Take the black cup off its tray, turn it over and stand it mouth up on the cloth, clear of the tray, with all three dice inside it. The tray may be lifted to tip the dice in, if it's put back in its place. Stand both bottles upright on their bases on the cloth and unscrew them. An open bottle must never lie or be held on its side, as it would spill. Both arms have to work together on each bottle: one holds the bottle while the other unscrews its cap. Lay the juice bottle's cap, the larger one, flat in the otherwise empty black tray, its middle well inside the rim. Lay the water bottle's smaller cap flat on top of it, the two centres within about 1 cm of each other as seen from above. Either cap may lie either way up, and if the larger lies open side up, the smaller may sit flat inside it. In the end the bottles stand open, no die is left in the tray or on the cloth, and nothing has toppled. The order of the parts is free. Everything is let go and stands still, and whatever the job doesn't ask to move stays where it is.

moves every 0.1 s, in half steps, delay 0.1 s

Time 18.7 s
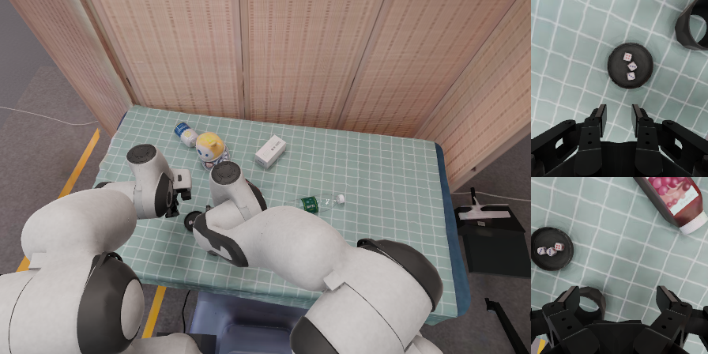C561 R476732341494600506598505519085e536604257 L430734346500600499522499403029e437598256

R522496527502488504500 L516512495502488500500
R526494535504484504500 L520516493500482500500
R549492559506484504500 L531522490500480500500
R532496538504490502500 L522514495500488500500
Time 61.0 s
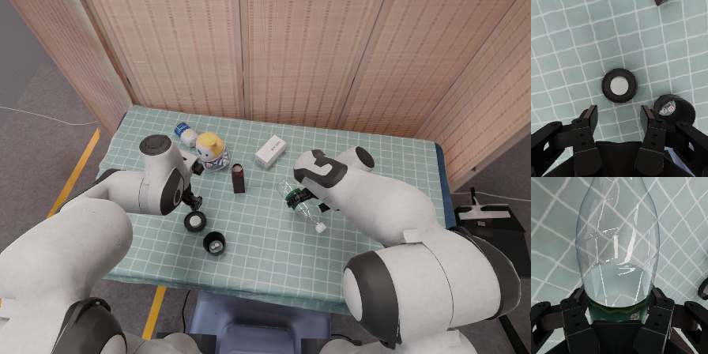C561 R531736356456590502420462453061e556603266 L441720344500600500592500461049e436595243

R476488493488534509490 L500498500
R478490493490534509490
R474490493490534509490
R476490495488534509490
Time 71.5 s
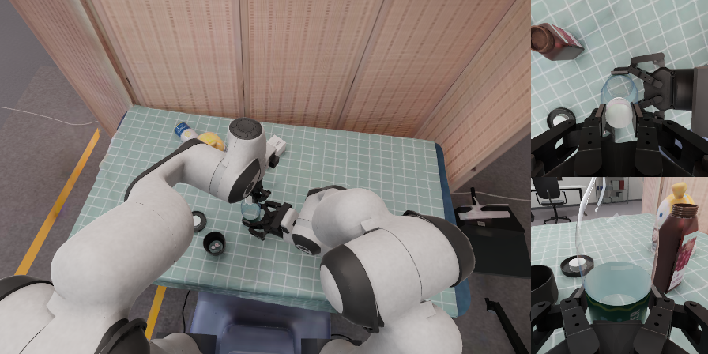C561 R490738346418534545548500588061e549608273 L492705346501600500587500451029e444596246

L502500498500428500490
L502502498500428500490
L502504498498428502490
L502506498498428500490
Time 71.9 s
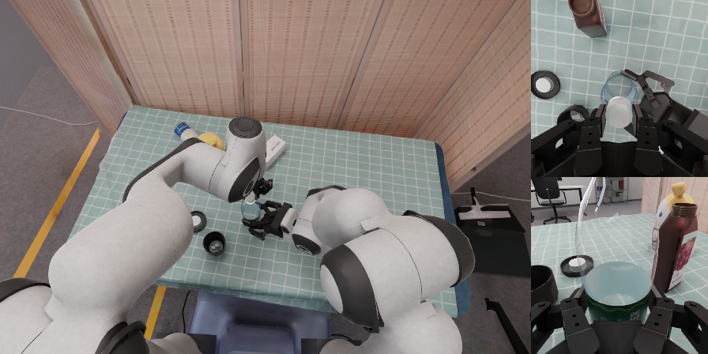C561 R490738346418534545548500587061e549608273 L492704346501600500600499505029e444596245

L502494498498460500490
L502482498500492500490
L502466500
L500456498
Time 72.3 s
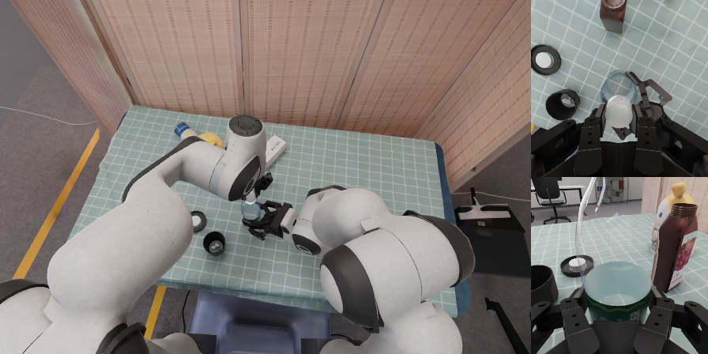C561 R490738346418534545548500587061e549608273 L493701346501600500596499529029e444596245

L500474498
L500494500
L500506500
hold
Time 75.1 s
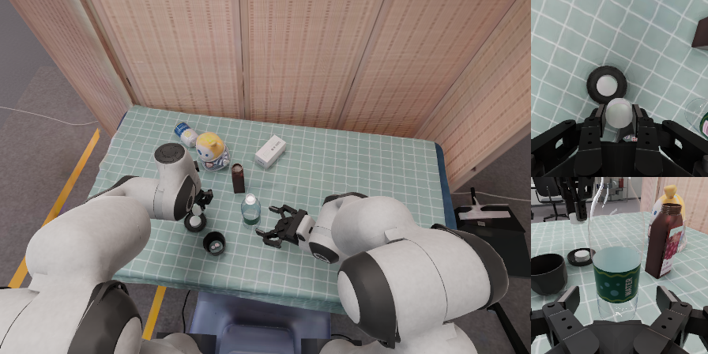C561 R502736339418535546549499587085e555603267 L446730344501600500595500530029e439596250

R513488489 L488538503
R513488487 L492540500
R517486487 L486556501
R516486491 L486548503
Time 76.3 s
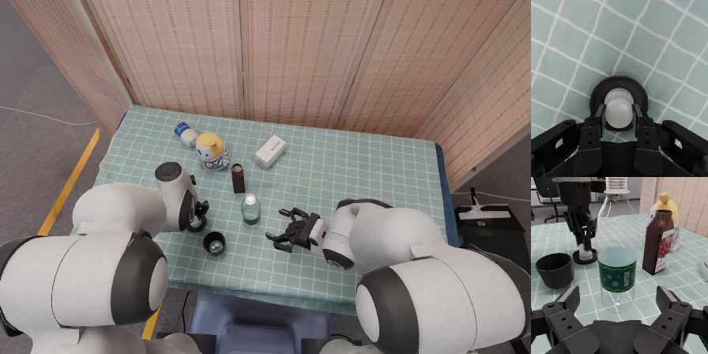C561 R510731335418535546549499587085e560600260 L441749344501600500595499530029e442601267

R506494494 L500510502
R502496496 L500504502
R500496498
R500494498
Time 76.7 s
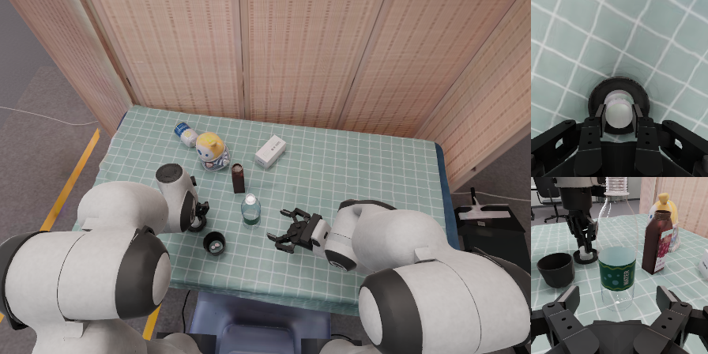C561 R511731334418535546549499587085e560600259 L441751344501600500595499530029e442602269

R500494498
R500496498
R500496498
R500496498
R500496498
R500496498
R500496498
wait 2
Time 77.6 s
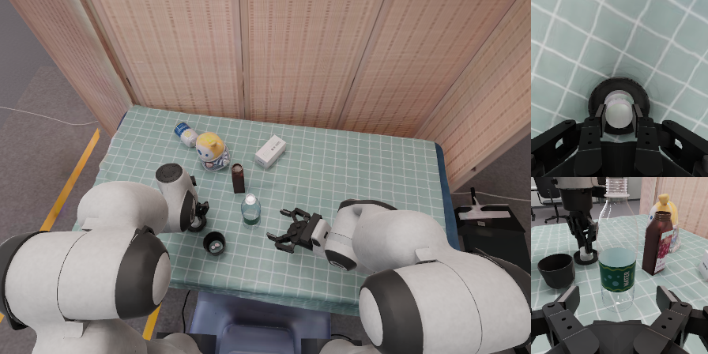C561 R511730334418535546548500587085e560600259 L441751344501600500596499530029e442602269

hold
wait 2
L500500500500500502540
L500500500500500502540
L500500500500500500540
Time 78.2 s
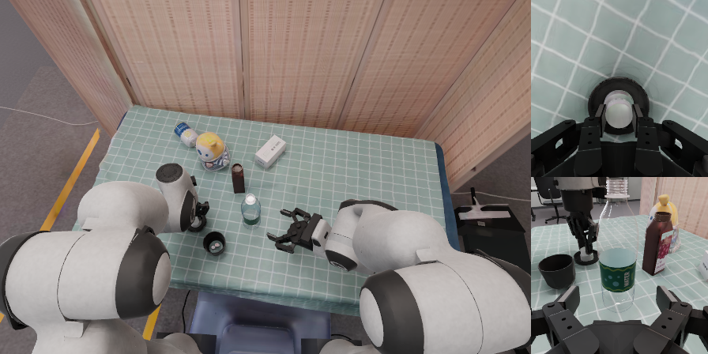C561 R511730334418535546548500587085e560599258 L441751344500600500596500529034e442602269

L498498500500500500540
L498480500500500500538
L498460500500500500528
L494430496500500500520
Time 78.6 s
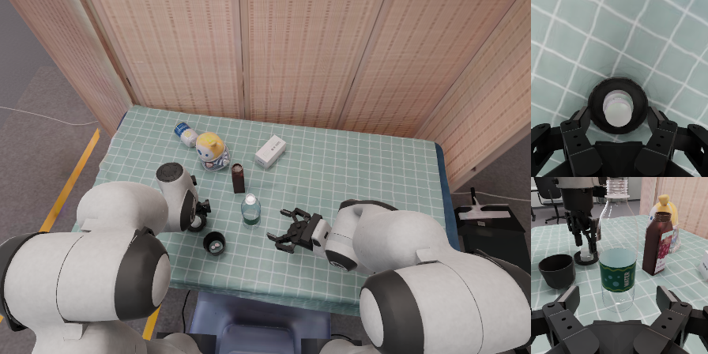C561 R511730334418535546548500587085e560599258 L441749344501600500596499529069e442601266

L490418493500500500511
L479416487
L471422484
L463426482
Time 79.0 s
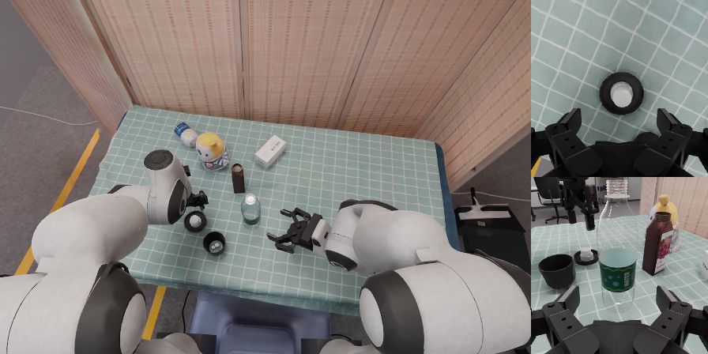C561 R511730334418535546548500587085e560599258 L439732343501600500596499529085e438597252

L465424480
L479456487
L494488494
L500512500
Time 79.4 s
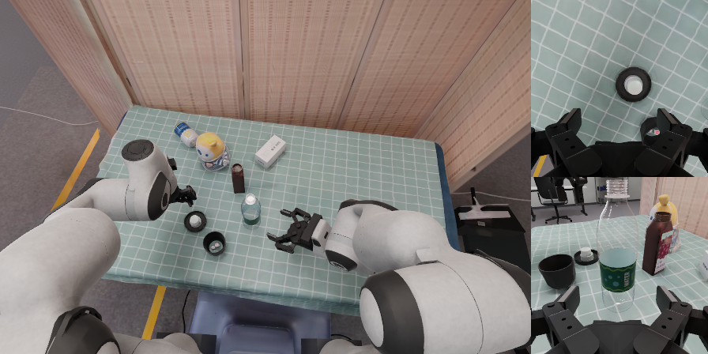C561 R511730334418535546548500587085e560599258 L433720341501600500596499529085e435595239

L500506502
hold
hold
hold
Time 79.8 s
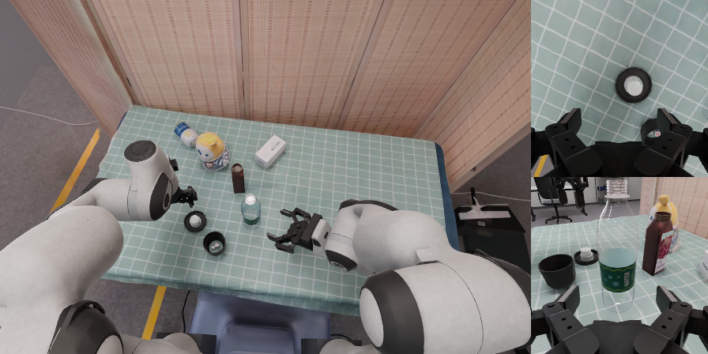C561 R511730334418535546548500587085e560599258 L434721341501600500596499529085e435595241

hold
hold
hold
hold
hold
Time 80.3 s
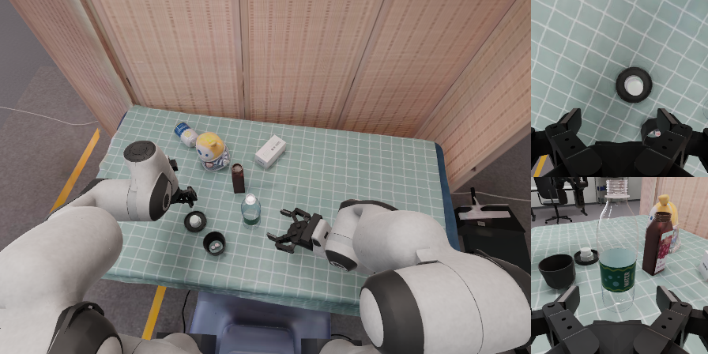C561 R511730334418535546548500587085e560599258 L433721341501600500596499529085e435595240

hold
hold
hold
hold
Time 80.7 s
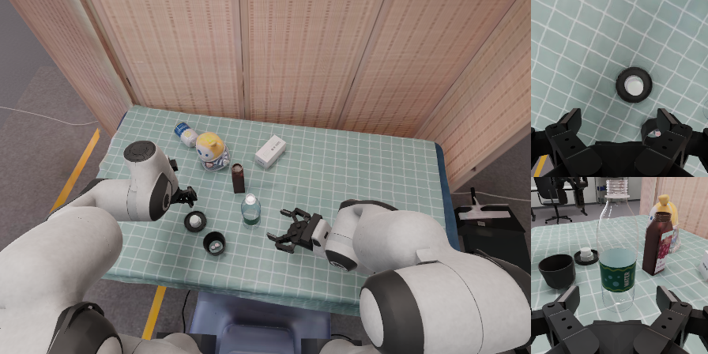C561 R511730334418535546548500587085e560599258 L433721341501600500596499529085e435595240

hold
hold
hold
hold
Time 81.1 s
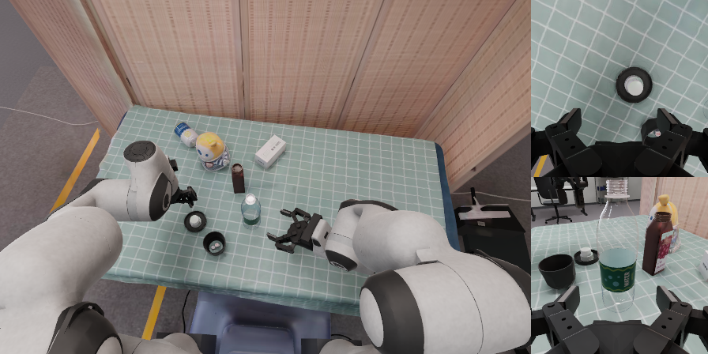C561 R511730334418535546548500587085e560599258 L433721341501600500596499529085e435595240

done
